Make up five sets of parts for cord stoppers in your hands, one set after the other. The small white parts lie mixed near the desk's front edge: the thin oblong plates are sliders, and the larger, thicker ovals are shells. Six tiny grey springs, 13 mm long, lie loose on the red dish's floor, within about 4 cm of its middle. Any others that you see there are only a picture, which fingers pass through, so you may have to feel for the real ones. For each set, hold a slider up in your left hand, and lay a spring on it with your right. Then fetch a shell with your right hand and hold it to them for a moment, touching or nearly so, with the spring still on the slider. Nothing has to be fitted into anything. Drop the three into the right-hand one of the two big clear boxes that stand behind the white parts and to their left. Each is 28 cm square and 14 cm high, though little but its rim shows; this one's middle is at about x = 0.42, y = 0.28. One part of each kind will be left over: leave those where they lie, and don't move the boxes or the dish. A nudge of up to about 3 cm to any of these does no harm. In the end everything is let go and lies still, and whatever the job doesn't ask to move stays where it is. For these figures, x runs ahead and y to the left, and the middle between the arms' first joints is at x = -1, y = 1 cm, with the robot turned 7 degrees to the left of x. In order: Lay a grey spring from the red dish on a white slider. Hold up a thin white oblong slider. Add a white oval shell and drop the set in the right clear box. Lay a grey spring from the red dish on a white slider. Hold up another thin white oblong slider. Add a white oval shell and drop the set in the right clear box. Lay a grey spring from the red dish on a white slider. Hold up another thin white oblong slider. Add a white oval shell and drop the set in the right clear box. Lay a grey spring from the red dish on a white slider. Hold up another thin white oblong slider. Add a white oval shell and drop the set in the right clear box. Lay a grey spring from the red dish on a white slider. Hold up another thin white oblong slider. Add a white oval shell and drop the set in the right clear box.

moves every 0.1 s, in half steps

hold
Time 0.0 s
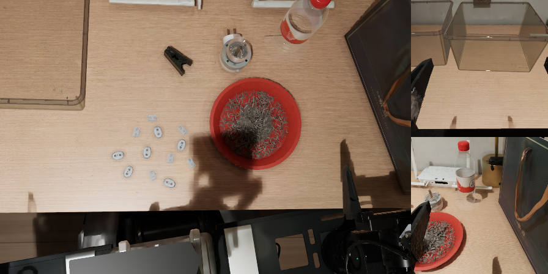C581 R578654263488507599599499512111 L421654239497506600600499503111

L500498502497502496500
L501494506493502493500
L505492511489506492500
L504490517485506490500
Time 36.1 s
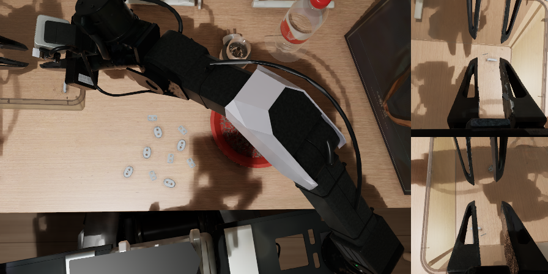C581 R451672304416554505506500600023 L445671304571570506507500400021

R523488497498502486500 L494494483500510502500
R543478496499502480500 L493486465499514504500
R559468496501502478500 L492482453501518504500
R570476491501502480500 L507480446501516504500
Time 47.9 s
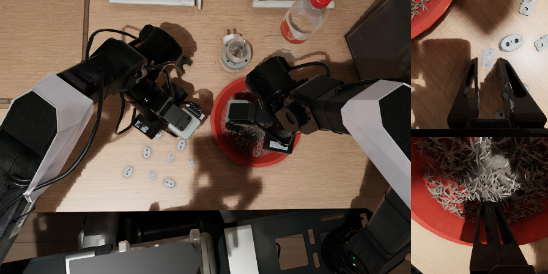C581 R549708281500600499519501598001 L506710281547581465438502421021

L503506494498500502495
L503504496498500502495
L503506496498500502491
L503506496500500500492
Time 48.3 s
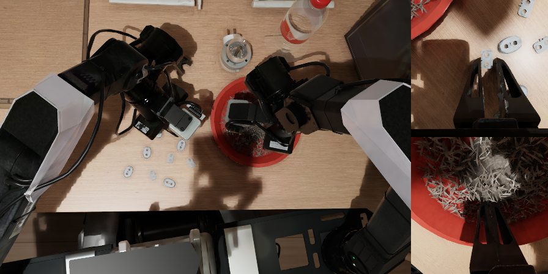C581 R549708281500600499519501598001 L506710280547581464439501421013

L503506496500500500493
L500504498500500502495
L500504498500500502495
L500504498500500502495
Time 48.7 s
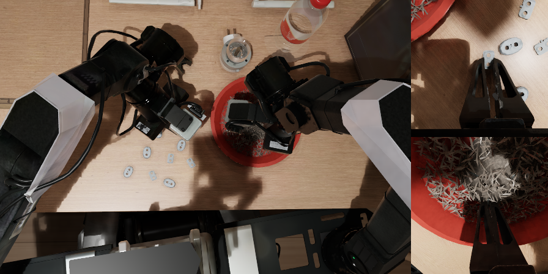C581 R549708281500600499519501598001 L506710280547581464439501421008

L500504500500500500495
L500492500500502500506
L500480500
L500482500
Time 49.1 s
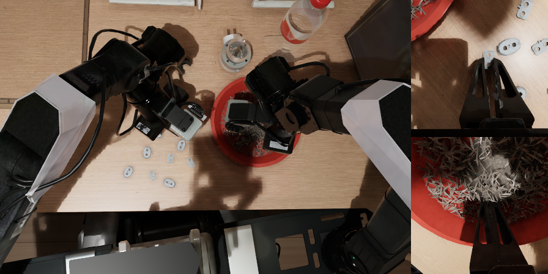C581 R549708281500600499519501598001 L506709279546581464438500421008

L502484502
L502486502
L500486502
L500490502
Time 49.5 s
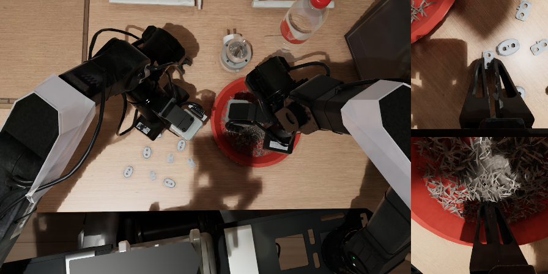C581 R549708281500600499519501598001 L506709279546581464438500421008

L500492502
hold
hold
hold
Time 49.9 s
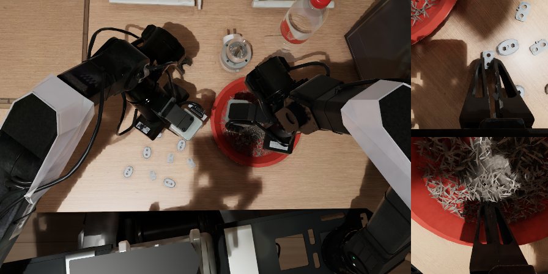C581 R549708281500600499519501598001 L506708280546581464438500421008

hold
R500492500 L500498500
R500486500 L500496500
R496474501496506501500 L498492500500490500500
R492464503490514503500 L496488497498482500500
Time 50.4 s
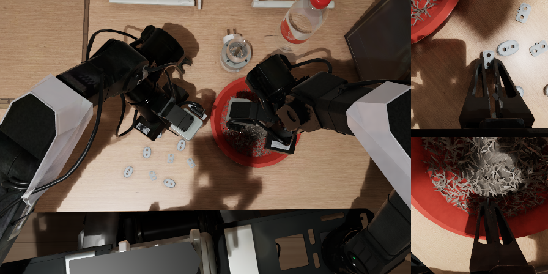C581 R549705281501600497521503598001 L506708279547581465441500419008

R481452506485524506500 L493478495498474498500
R473444506481528508500 L492472497501468496500
R462446509481528510500 L488466496503466496500
R454454510481530510500 L488464498503464496500
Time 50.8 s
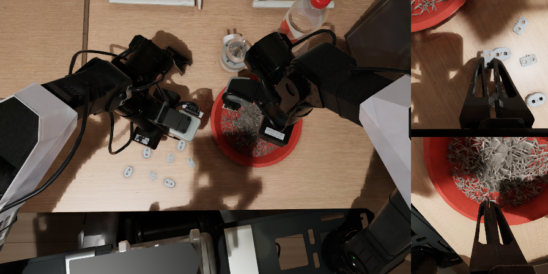C581 R543694281494599484540517590001 L506704278555580475460499408008

R447464507481530510500 L488464498503464496500
R443472505480528512500 L486468496503466496500
R439478504480528513500 L486470496503466496500
R439484504482528514500 L487470494503466496500
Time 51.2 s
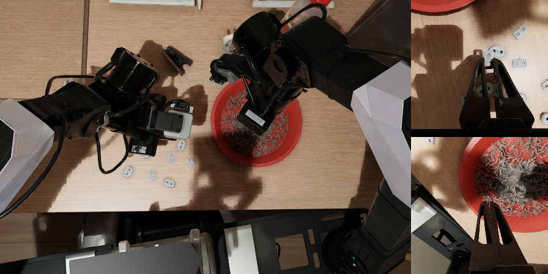C581 R533689282481595474557533576001 L503700277561579490485499401008

R437488504482528514500 L489470494503464496500
R436490499482528516500 L489470492503466496500
R436494498484528516500 L487472490504466497500
R436496498486528516500 L489472489504466497500
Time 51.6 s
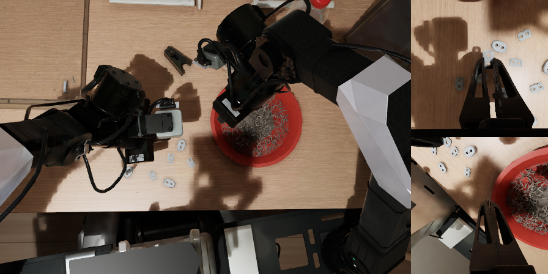C581 R520686282465588469567547557001 L500696277562578507512500401008

R440500494488526517500 L491474489503470494500
R451504491490520517500 L493476489503476494500
R463508489490516513500 L493482491502480498500
R471508488493512509500 L499488494502482498500
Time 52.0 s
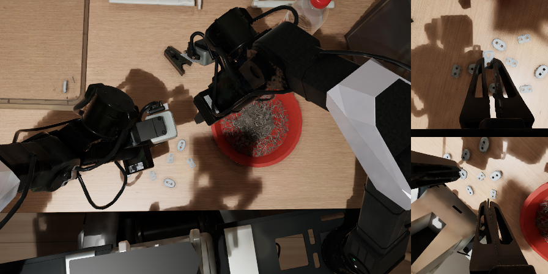C581 R511687281451582470570557543001 L498693276561577519530500405008

R475508489495508505500 L503492496502484498500
R479508489495506505500 L505496495500486498500
R483506492497506506500 L504498497500488498500
R487506490497504504500 L503500496500490498500
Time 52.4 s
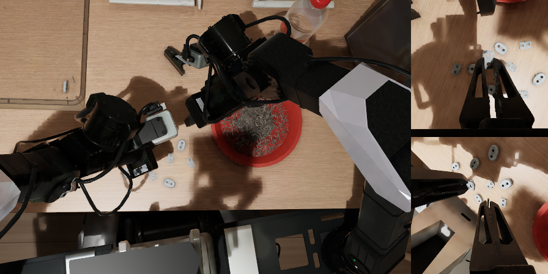C581 R507688280447580471570560538001 L498692276560576526539500408008

R487506490 L503502496500488500500
R485504490 L504504499500486500500
R487506492 L506502497500488498500
R493506493 L505504495
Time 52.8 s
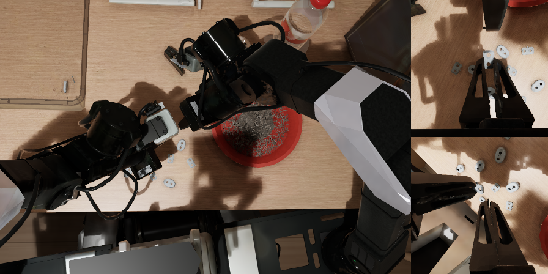C581 R505688279446579471569561538001 L499692277558575531547500412008

R499504496 L503504494
R501504496
R500504498
R500504498
R500504498
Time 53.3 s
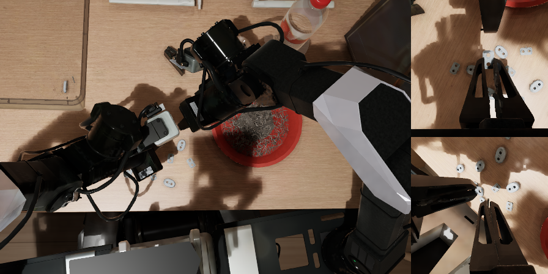C581 R505689279446579471569561538001 L499692276558575531547500412008

hold
hold
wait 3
R493504495
R487506492
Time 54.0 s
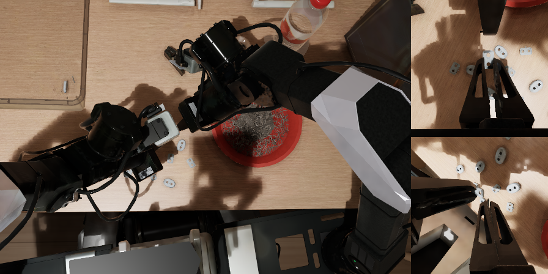C581 R504689278446579471569561538001 L499692276558575531547500412008

R485508490
R487508490
R489508490
R489508490
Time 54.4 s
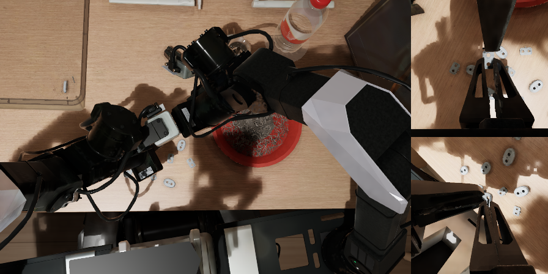C581 R501691276446578470569562538001 L499692276558575531547500412008

R491508493
R494506497
hold
hold
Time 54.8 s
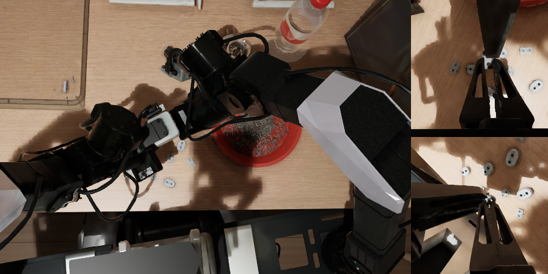C581 R500691276446578470569562538001 L499692276558575531547500412008

hold
R500500500500500500506
R500500500500500500506
R500500500500500500505
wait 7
R502496502
R504492503
